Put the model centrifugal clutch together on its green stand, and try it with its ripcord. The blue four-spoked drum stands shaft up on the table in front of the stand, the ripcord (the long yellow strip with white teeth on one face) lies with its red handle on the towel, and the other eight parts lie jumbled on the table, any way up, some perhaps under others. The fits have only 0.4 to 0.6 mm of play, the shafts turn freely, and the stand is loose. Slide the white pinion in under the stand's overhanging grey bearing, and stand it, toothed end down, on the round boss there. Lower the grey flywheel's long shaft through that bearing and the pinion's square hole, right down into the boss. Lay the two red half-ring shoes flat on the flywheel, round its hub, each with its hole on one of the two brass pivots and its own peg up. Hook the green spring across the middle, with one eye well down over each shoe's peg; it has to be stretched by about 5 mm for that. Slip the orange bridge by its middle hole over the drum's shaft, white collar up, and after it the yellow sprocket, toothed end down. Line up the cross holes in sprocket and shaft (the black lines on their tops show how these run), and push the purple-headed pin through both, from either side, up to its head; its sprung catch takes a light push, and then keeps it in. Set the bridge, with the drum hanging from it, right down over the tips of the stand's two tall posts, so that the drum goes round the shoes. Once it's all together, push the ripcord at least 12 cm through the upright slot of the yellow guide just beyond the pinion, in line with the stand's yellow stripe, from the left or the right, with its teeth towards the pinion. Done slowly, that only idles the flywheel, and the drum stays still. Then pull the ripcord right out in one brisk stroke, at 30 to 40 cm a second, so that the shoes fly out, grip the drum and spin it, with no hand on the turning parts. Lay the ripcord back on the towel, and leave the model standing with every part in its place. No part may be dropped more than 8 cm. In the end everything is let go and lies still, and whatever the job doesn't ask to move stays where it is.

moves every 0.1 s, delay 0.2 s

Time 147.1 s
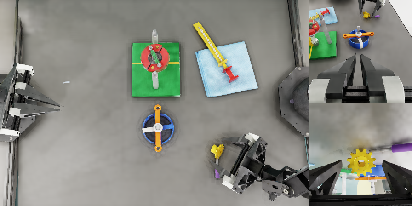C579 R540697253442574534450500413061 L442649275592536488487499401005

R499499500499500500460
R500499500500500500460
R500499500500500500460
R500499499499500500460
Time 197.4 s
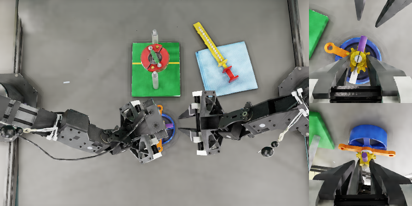C579 R513678272440580507497507400019 L499686269559577524539500408023

R521482519463541507500 L502445511498499493490
R520482518462542507500 L501435517497499491490
R520482518462542507500 L501425524497498490490
R520483518461541508500 L500421529497498489490
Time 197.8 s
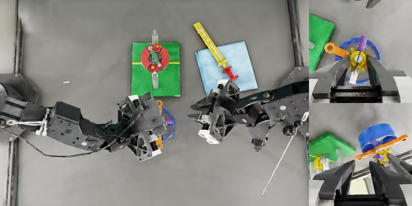C579 R520672277436577504457469415019 L499675272561576524539499408023

R520484519461541508500 L499422535497497490490
R519483518460540509500 L499424538498498490490
R518483518459539510500 L498433546499498493490
R518483517458539511500 L497441553500498496490
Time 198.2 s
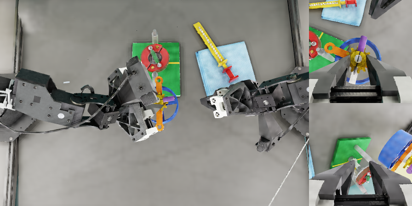C579 R528664284429571503431432476019 L499648285568569525540493409023

R518483517457538512500 L498470558500499504490
R518483517457537512500 L499494560500501509490
R517482518457536514500 L498515549498502511490
R517482518456535515500 L497527538497501510490
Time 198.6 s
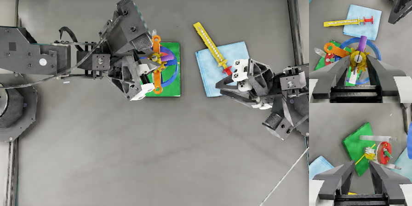C579 R535657290421561504446428543019 L497636305565571527540498408023

R517482518456533516500 L498524519497501506490
R517483519455532517500 L499519507498501503490
R515484517457529517500 L501506499499501499490
R514485516460527517500 L502497498
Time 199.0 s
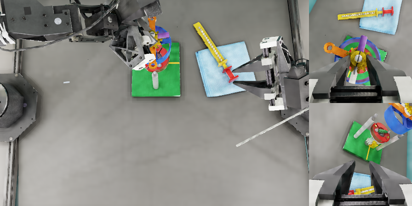C579 R542649296412548509486458589019 L496644316558578525540500408023

R510488513470520513500 L502494498
R506492510480514510500 L502496498
R501497506489507505500 L502494498
R499499505495504502500 L503495498
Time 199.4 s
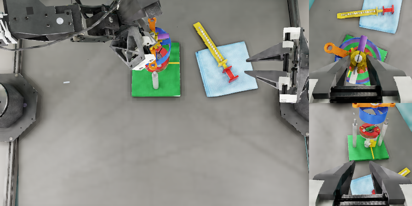C579 R547645300408536516515495599019 L496645316557578525540499408023

R498501504498502499500 L503495498
R497501503 L503495497
R497501503 L502496499
R497501503 L501497499
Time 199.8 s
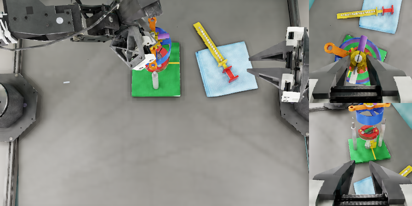C579 R547644300408535516517498599019 L496644316558578524540499408023

R497500503 L501497499
R498499502 L501498499
R498497501 L501498499
R499496501
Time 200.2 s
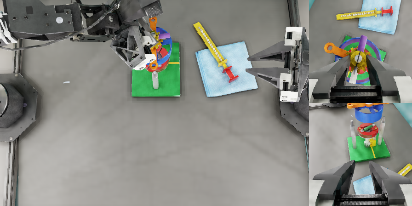C579 R547645301408536517517499598019 L496644316558578524540499408023

R499498500
R499498500
hold
hold
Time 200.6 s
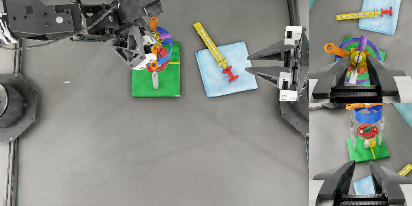C579 R547645301408536517518499598019 L496644316559577524540499408023

hold
hold
L500501499
L499502501500500499490
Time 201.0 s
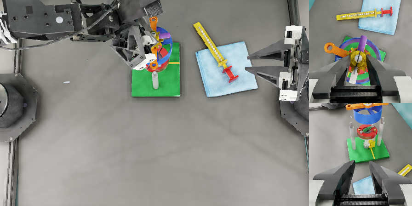C579 R546644301408536517518499598019 L496644315559577524540499408023

L499507501
L498512500500501499490
L497516500
L496517501
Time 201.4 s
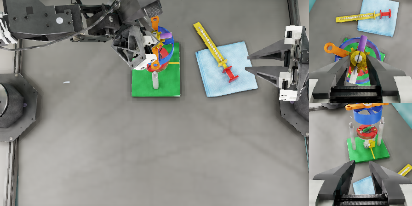C579 R546644301408536517518499598019 L497644315561576524539498408023

L496519502
L496521502
L496522503
L496523503
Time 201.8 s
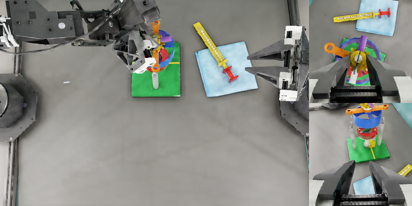C579 R546644301408536517518499598019 L497647315562575524538498407023

L497521502
L496521502
L496518502
L497516502
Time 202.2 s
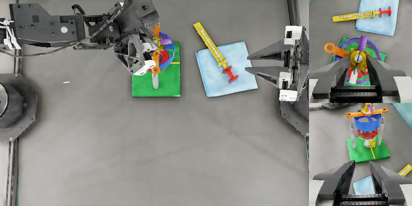C579 R546645301408536517518499598019 L497650315563574524537498407023

L497515502
L496514502
L496514503
L496513502
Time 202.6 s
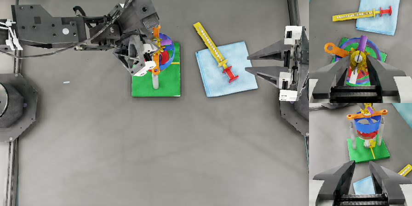C579 R546645301408536517518499598019 L497651315563574524537498407023

L496513502
L497509502
L498506502
L499503502
L499502501
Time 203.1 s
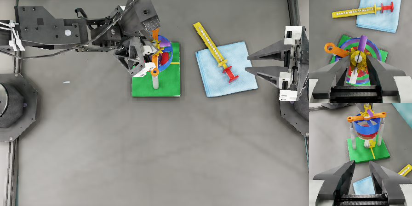C579 R546644301408536517518499598019 L497654315561576524538498407023

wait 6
L500501500
L500502500
L500503500
L501504500
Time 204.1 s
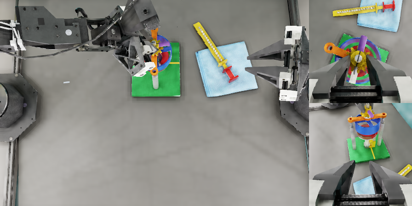C579 R546644301408536517518499598019 L496655315560576524538498408023

L500504500500501501490
L500504500
L500505500
L500505500
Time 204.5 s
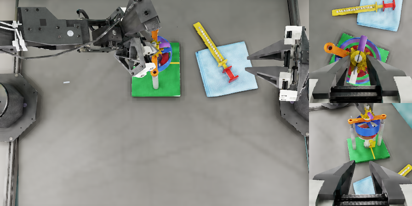C579 R546644301408536517518499598019 L497656315560576523538498408023

L501504500
L500505500
L500505500500500500490
L500505500
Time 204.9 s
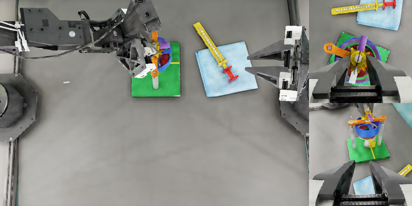C579 R546644301408536517518499598019 L497658315560577523538498407023

L500505501500499499490
L500504500
L500503500
L501503500
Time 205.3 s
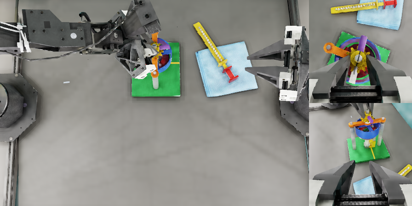C579 R546644301408536517518499598019 L497659315560576523538498408023

L500503500
L500503500
L500503500
L500503499
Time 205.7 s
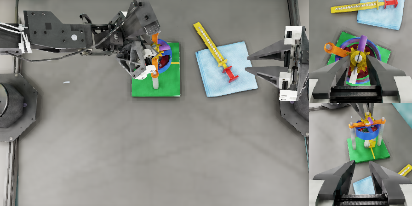C579 R546644301408536517518499598019 L497660315560576523539498408023

L500502500
L500503499
L500503499
L500503499
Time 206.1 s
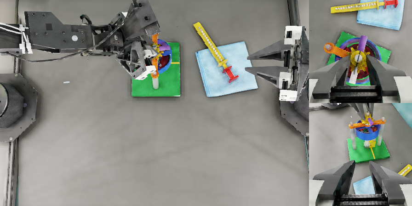C579 R546644301408536517518499598019 L497661315561576523538498408023

L500504500
L500504499
L500504500
L500500500
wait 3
L500501500500500500514
L500500499500500500514
L500501500500500500512
hold
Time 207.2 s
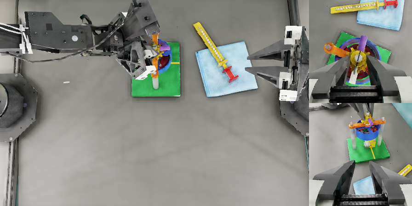C579 R546644301408536517518499598019 L497661315561576523539497408034

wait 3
L502489500500500498500
L504478500501500496500
L503472500501500497500
L502467499
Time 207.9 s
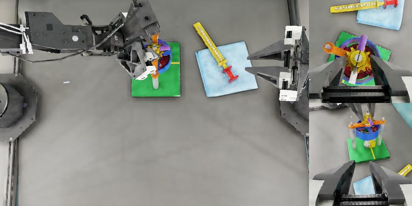C579 R546644301408536517518499598019 L497661315561576523539497408036

L501472498500501499500
L502475498
L501485498
L501491499500500499500
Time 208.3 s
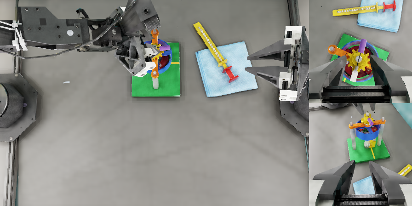C579 R546644301408536517518499598019 L497655315560577523539497408036

L501493499
L501492499
L502491499
L502492499
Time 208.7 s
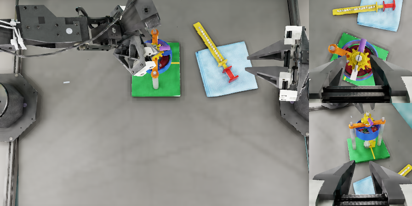C579 R546645301408536517518499598019 L496655315559577523539497408036

L502492499
L502491499
L502492499
L501493500
L501495499
L501497499
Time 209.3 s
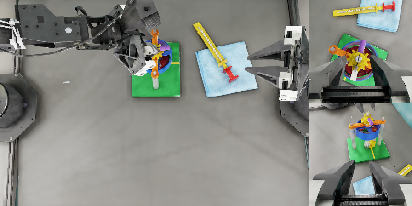C579 R546645301408536517518499598019 L496653315560576523539497408036

hold
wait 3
R502510502496502497500 L502501495500499502500
R503520505493504493500 L504502490500497504500
R507534509485508489505 L506496481500491507506
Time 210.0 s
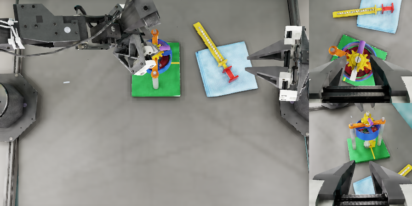C579 R546645301408536517518500598019 L497652315560576523539497408036

R511543512478511486505 L507494477501486509506
R513551513470516485508 L508496472505478510508
R514554513463519486506 L508500470509473510506
R513555510459521489508 L509510470515469508508
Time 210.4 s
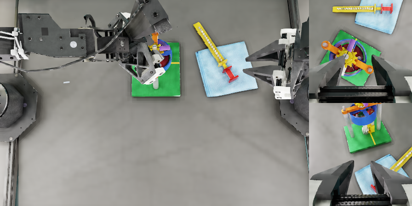C579 R549657305417553517531518593025 L499649307550580533556499417043

R513553511457524492506 L508517472520467505505
R511548509457525497507 L508526474525468501507
R509544508459526500505 L507530476528470498505
R505536506467522502500 L506534478530474494506
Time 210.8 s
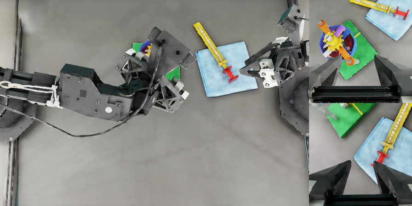C579 R552673309427567510553548570033 L502652297529576558581513443051

R503531503474518502500 L505536481531476492500
R500522499485511502500 L505538484530480489505
R500516496492505501500 L505538485529483487500
R500508495496502501500 L503535488526487487500
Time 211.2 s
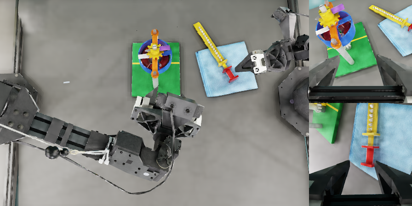C579 R554685312428570503566567534036 L505664288511551585596518477058

R501503495 L501532489523489487500
R501501494 L501523492517493490500
R502500494 L499516496513495493500
R502500494 L499507499508497496500
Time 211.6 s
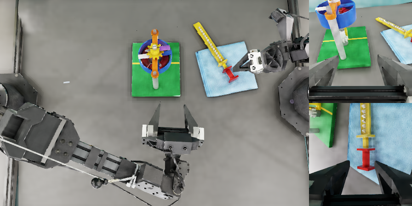C579 R553688313428570502567568528036 L506678283501523597600505498060

R502500495 L499502501505498499500
R501500496 L499499501
R501500497 L499498502
L499499502
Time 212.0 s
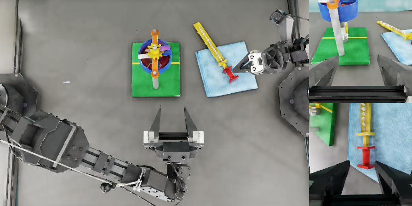C579 R554688312428570501567569528036 L507680282500518598600501500060

L498499503
L499499502
L499500502
L499500502
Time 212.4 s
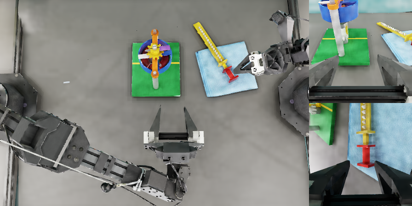C579 R554688311428569501567569528036 L506679282500516599600501500060

hold
hold
L499501502
hold
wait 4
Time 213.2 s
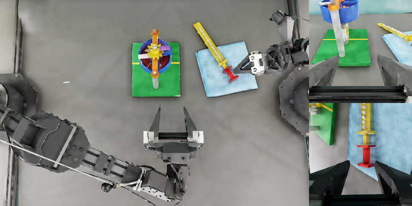C579 R554688311428569501567569528036 L506680282499516599600502500060

R501502500
R502504501499501500500
R501507502499501500491
R501509503499502499491
R499508502499501499489
R497508501499500500494
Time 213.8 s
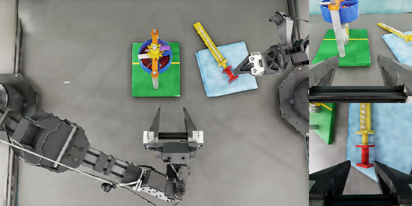C579 R554689311428569501566569530031 L506680282499516599600502500060

R494505503500500501500
R491502505
R492502504
R492503504
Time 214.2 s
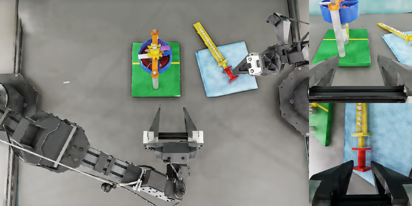C579 R553691312428569501566569529024 L506680282499516599600502500060

R493505502
R494504501
R494504501
R493505501
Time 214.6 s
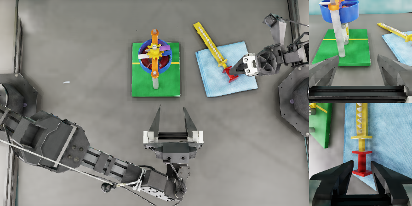C579 R551693312428569501566569529024 L506680282499516599600502500060

R493505502
R493504501
R495503501500501500500
R496502501
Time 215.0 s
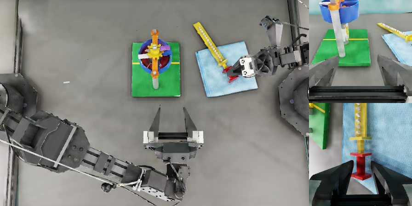C579 R550695312428569501567569529024 L506680282499516599600502500060

R497501501
R498500502
R497499501
R497499501
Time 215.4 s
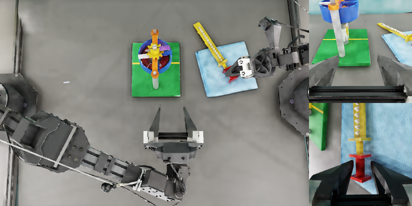C579 R549696312428570502567568528024 L506680282499516599600502500060

R497499502
R498499502
hold
hold
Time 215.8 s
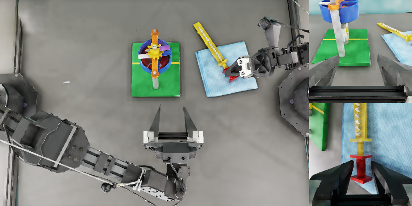C579 R549696312428569502567569529024 L506680282499516599600502500060

hold
hold
R500500500499500500476
R501500499499500500476
R501500500500500500487
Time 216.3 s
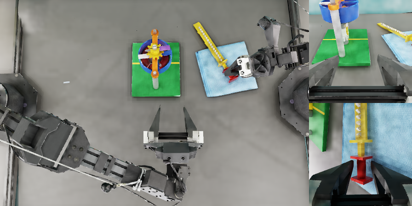C579 R549696312428569502567569529013 L506680282499516599600502500060

R501500500500501500487
R500500501500501500488
R500493501
R499487501501499501490
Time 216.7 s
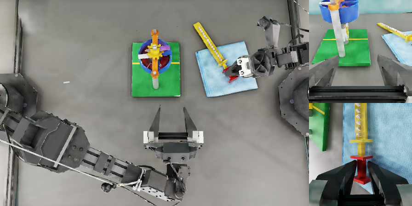C579 R548696312428569502567569528013 L506680282499516599600502500060

R499479501
R499474502
R500477502502500500490
R500483503
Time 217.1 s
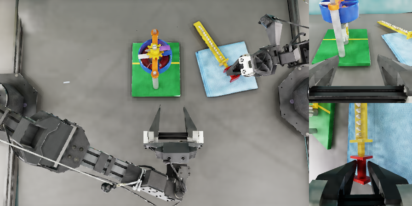C579 R548691311428569501567569527013 L506680282499516599600502500060

R500491502
R499496502
R499498502
R498498502
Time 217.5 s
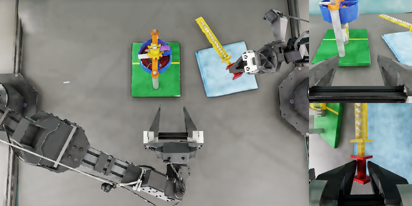C579 R549686311428569502567569528013 L506680282499516599600502500060

R498498503
R498498502
R498498502
R498499501
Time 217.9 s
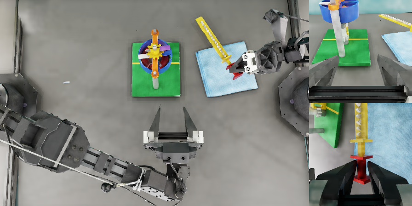C579 R549686312428569502567569528013 L506680282499516599600502500060

hold
hold
hold
R503502500504497497490
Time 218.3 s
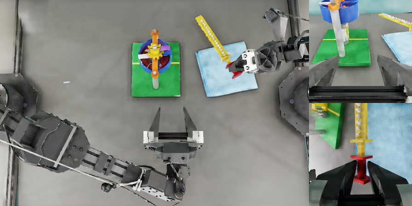C579 R549686312428569502567569528013 L506680282499516599600502500060

R505504500509495494490
R509507501520490490490
R512510502528486486490
R515511505536481482490
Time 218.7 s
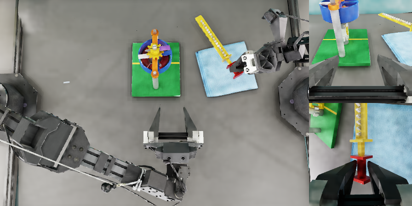C579 R550687312431572505568563536013 L506680282499516599600502500060

R516510508540479479490
R517511510542477477490
R518512510542476475490
R519511510541476473490
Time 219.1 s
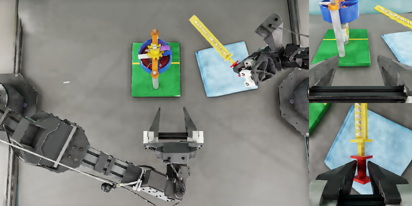C579 R553689315443579523564525573013 L506680282499516599600502500060

R518508512540477474490
R516506512539477475490
R514505511539476475490
R502502508533479480490
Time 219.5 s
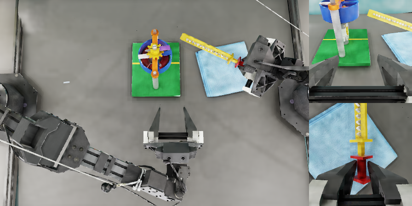C579 R557692318455576547536467587013 L506680282499516599600502500060

R493500507527483485490
R493501505516490491490
R494502504509495496490
R500502503504498498490
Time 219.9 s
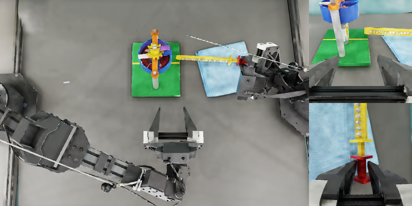C579 R557693320458566563504432573013 L506680282499516599600502500060

R504501502503499499490
R504500502
R505500502
R505500502
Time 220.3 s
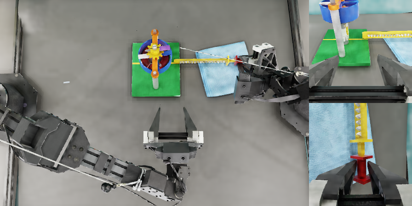C579 R556693320458564565499428570013 L506680282499516599600502500060

R505501502
R505501502
R505500502
R505500502
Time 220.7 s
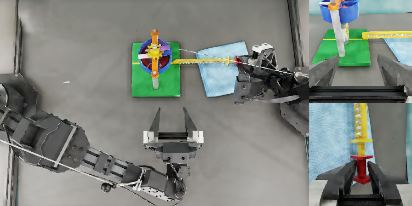C579 R556693320458563565499428569013 L506680282499516599600502500060

R503500501
hold
hold
hold
